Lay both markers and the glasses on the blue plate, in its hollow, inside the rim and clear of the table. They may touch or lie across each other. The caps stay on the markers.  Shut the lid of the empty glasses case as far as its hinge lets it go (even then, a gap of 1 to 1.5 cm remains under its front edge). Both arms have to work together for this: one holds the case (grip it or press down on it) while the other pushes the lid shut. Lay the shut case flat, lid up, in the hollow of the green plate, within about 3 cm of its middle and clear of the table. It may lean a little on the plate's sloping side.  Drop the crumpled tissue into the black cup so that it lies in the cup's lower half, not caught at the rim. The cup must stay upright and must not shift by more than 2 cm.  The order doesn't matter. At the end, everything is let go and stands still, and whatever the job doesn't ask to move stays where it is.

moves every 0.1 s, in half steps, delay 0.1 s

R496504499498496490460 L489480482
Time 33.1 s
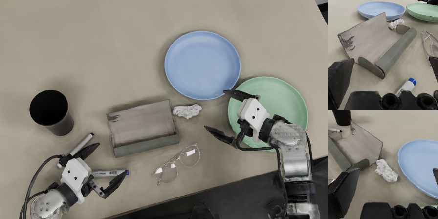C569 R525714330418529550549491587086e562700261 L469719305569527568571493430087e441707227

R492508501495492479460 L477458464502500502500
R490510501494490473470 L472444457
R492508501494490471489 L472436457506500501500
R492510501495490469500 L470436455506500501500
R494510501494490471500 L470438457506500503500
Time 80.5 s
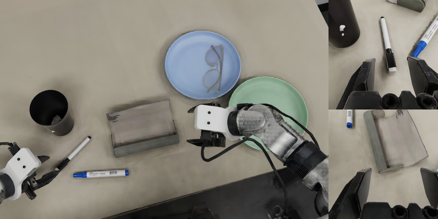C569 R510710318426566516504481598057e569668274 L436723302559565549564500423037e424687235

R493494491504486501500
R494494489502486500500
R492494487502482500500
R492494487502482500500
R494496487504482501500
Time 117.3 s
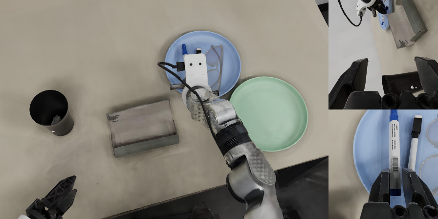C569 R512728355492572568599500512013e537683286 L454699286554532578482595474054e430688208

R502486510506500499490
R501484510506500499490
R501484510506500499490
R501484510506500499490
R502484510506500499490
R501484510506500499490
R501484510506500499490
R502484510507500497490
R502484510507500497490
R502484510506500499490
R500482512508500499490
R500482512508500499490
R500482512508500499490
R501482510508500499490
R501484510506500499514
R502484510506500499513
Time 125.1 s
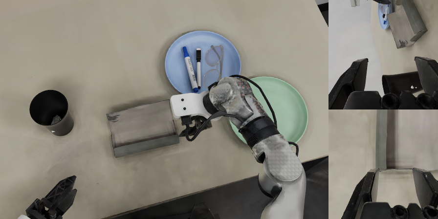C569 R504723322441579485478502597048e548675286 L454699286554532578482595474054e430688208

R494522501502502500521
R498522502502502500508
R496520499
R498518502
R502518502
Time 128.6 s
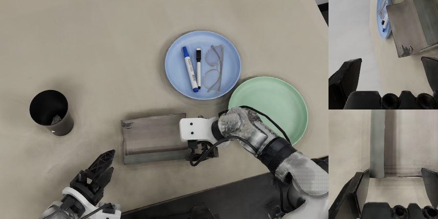C569 R509732313440580494491500600059e561677280 L472707301554531578483595474069e435701222

L528516518
L524512516
L520508513
L519508511
L519506509
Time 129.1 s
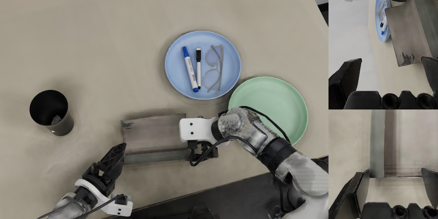C569 R509732313440580495491500600059e561677280 L477710305553532578483595473069e437705227

L519506509
L519504511
L515502508
L510498503
L508498501
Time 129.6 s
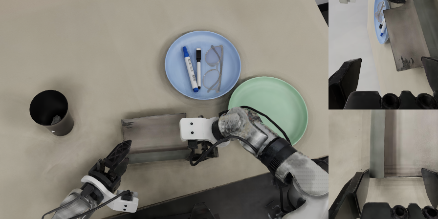C569 R510732313440580495492500600059e561677280 L479712306553532578483595473069e439706229

L508496501
L508496499
L508496499
L508494501
L508494499
L508496499
L508494499
L508494499
L508494499
L508494499
L508494499
L506496501
L504496501
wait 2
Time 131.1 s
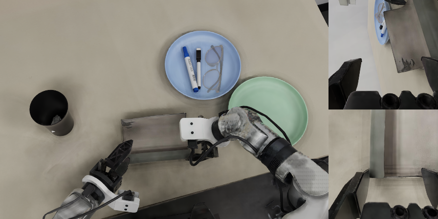C569 R509731313440580495492500600059e561677280 L480711306554532578482595473069e439706229

hold
R500500500500500500528
R500500500500500500528
R500500500500500500523
R500502498500500500505
hold
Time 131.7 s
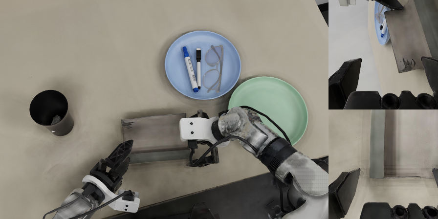C569 R509731313440580495492500600086e561677280 L480711306554532578482595473069e439706229

hold
hold
R500482500 L505508507
R500462500 L508516513
R495450503 L508524515
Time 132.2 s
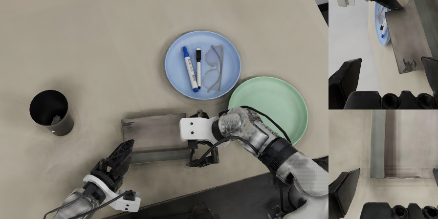C569 R509730313440579495492500600086e561677280 L480711307554532578482595474069e440706230

R489450506 L508526515
R480456515 L504524511
R476462523 L501520506
R474472528 L500518502
R475480529 L500512500
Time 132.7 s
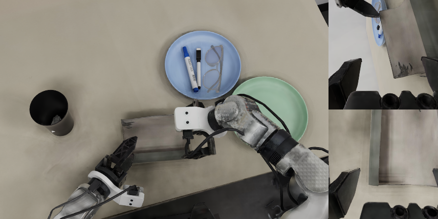C569 R506720316439579495491500600086e559672282 L482716310553532578482595473069e441707231

R478484525 L500510500
R489490517 L500508500
R492492515 L498508500
R490494515 L500506500
R487492518 L498506500
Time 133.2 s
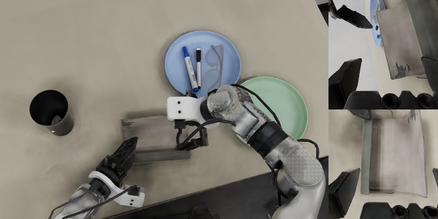C569 R502718320439579494492501600086e555671285 L482717310553532578482595474069e441707232

R487492516 L498508498
R487492516 L498510498
R488492514 L498510498
R490492511 L498510498
R495494507 L498510498
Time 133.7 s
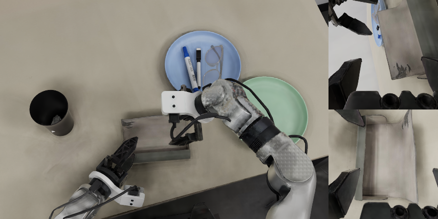C569 R499717322439579494492501600086e551671286 L482717310554531579483595475069e441707231

R497496506 L498510498
R495496503 L498510498
R495496503 L498510498
R495496503 L498510498
R495496503 L498510498
R496494501 L498510498
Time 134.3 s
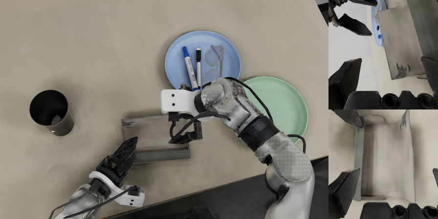C569 R499717323439579495493501600086e550671286 L482717310554530579483595475069e441707231

R496494501 L498510498
R498494502 L498508498
R497496504 L498508498
R497496504 L498508498
R499496504 L498508498
R497496504 L498508498
R497496504 L498508498
R497496504 L498508498
R497496504 L498508498
R497496504 L498508498
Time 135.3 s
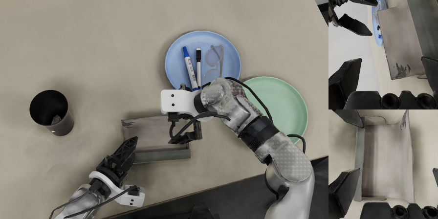C569 R499717323439579495492501600086e550671286 L482717310554530579483595475069e441707231

L498508498
L498508498
L498508498
L498508498
L498508498
R492516499498498500500 L498508498
R484532498 L498508498
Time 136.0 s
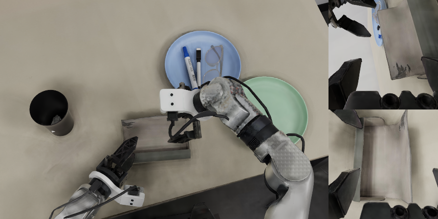C569 R499716323439579495492500600086e550671286 L482717310554530579483595475069e441707231

R483540491 L498508498
R488542484 L498508498
R497526469 L498508498
R499512453 L498508498
R502502446 L498508498
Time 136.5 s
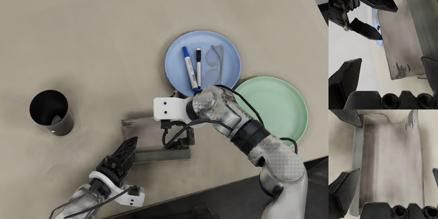C569 R496722320440580495491500600086e549674286 L482717310554530579483595475069e441707231

R500500443 L498508498
R501500441 L498508498
R500500443 L498508498
R500502447 L498508498
R501506452 L498508498
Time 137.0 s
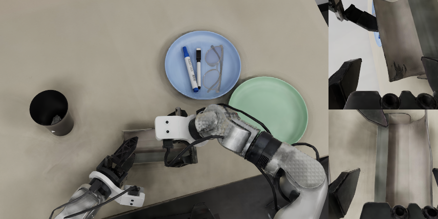C569 R497722310440580496491499600086e557673283 L482717310554530579483595475069e441707231

R502512460 L498508498
R501516468 L498508498
R502520476 L498508498
R503522480 L498508498
R504516486 L498508498
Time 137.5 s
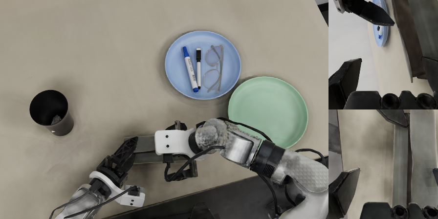C569 R497724304440580495491499600086e559674282 L482717310554530579483595475069e442707232

R503510490 L498508498
R505494497 L498508498
R504482501 L498508498
R501484518 L498508498
R495490536 L498508498
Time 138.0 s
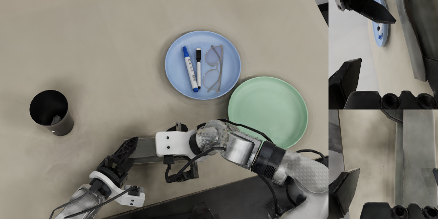C569 R497723304440580495491500600086e559674282 L482717310554530579483595475069e442707232

R497502548 L498508498
R499508550 L498508498
R501510533 L498508498
R503518519 L498508498
R501524506 L498508498
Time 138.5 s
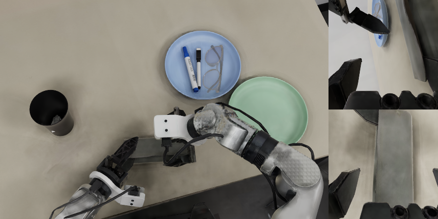C569 R496724312440580494492501600086e555675284 L482717310554530579483595475069e442707232

R500528502 L498508498
R502522498 L498508498
R502518498 L498508498
R501520496 L498508498
R501522496 L498508498
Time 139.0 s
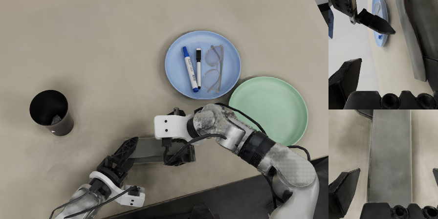C569 R496727313440580494491500600086e554676284 L482717310554530579483595475069e442707232

R501522496 L498508498
R503522496 L498508498
R503518496 L498508498
R503512496 L498508498
R501508494 L498508498
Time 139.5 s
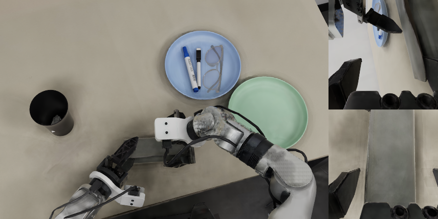C569 R496731313440580494491500600086e553678284 L482717310554530579483595475069e442707232

R501506494 L498508498
R501506494 L498508498
R501506494 L498508498
R499506494 L498508498
R501506494 L498508498
R501506494 L498508498
R501506494 L498508498
R501506494 L498508498
R501506494 L498506498
R501504496 L498508498
L498508498
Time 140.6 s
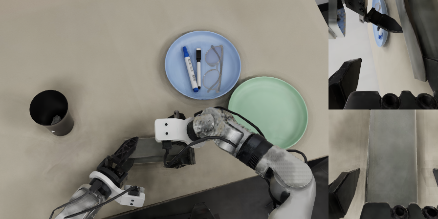C569 R496731312440580494491501600086e553679284 L482717310554530579483595475069e442707232

L498506498
L498508498
R500500498500500500460 L498508498
R500500500500500500460 L498508498
R500500500500500500460 L498508498
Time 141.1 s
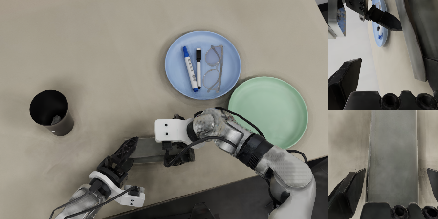C569 R496731312439579494491501600066e553679283 L482717310554530579483595475069e442707232

R502500502500500500460 L498508498
R502500502500502500460 L498508498
R502500502500502500460 L498508498
L498508498
L496508497
L498508498
L498506498
L496508497
L498508498
L498506498
L496506497
L486500484
L474492468
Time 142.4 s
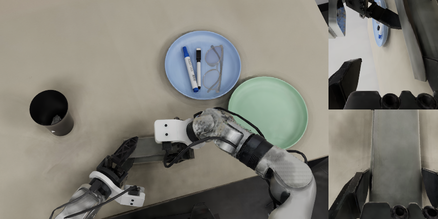C569 R496731312439579494491501600059e553679283 L482717310554530579483595475069e441707231

L461484460
L457470465
R506472499 L463450480511502494500
R510442501500502500490 L463452488511502494500
R508416499 L463456492509502493500
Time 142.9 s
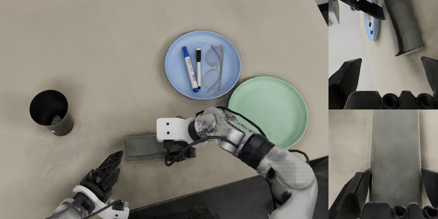C569 R498730313441580496493500600059e554678283 L473717302552536577480593470069e436703223

R493438493 L476464496509500493500
R520466501497508504490 L476466496509500495500
R547480511497518504490 L468464495509500495500
R566480518500524502490 L461462490507500495500
R539486508499512504490 L472468496507500495500
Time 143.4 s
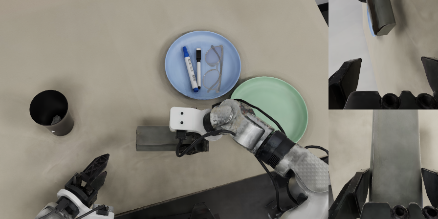C569 R506720315441581501503501600059e560671281 L466714299553536577480593471069e432699221

R539490510501512504490 L488472502509500495500
R551492514501518504490 L497476506509498495500
R568490520501524504490 L497478506507498495500
R540490514501514504490 L499480506507498495500
R540490516501514504490 L499480506507500497500
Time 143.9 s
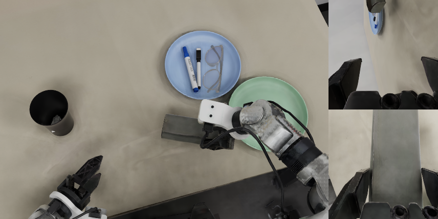C569 R520720319442581511519501598059e568669276 L464712298554535577481594471069e431697220

R556492518501520504490 L499482506507500497500
R572494521501524504490 L499482506507500497500
R546492517503516505490 L499482506507500497500
R546492519503516505490 L499482506507500497500
R558492521501520504490 L499482506507500497500
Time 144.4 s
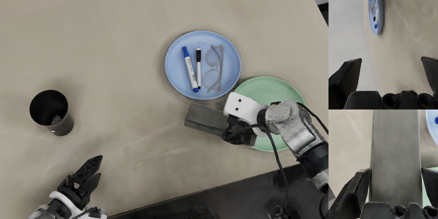C569 R533719322444581520533500594059e571668272 L464712298554535577481594471069e431697220

R575492525502526502490 L499482506507498497500
R552492518502518502490 L499482506507498497500
R552492518502518502490 L499482506507500497500
R562494519501520504490 L499484504507500497500
R577494524502526502490 L497486504507500497500
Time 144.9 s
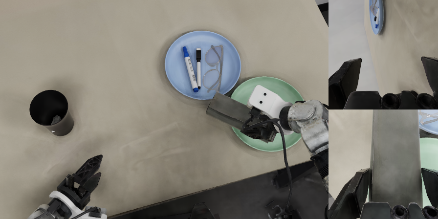C569 R546719326448581528548500588059e573668270 L464711299554534577481594471069e431697220

R556494518504518503490 L497488504
R548504515504516503490 L497488504
R543514512502514502490 L497488504
R542518514502514502490 L497490504
R533516511502510500490 L497490504
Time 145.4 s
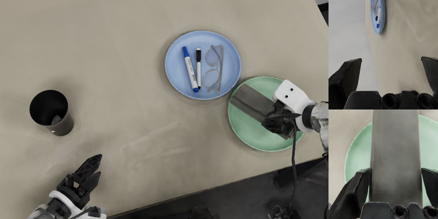C569 R558720329452580536561500579059e573669269 L464711299554533577482594472069e431697220

R521520505 L497488504
R510520501 L499488504
R502520500 L499488504
R500518500 L499488504
R500518500 L500488502
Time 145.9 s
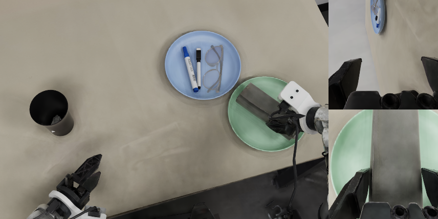C569 R561725330453580538564500577059e572672271 L464711299554533577482594472069e431697220

R500518500 L500488502
R502518500 L500488502
R502512500 L500492502
R502506500 L498492502
L498492502
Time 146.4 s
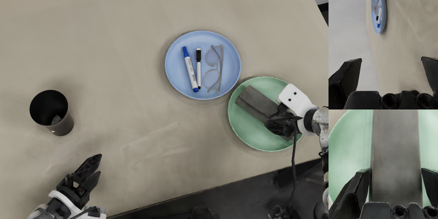C569 R562728331454580539564500577059e571674271 L464711299554533578482594473069e431697220

L498492502
L498492502
R498502498 L500494502
L500494502
L500494502
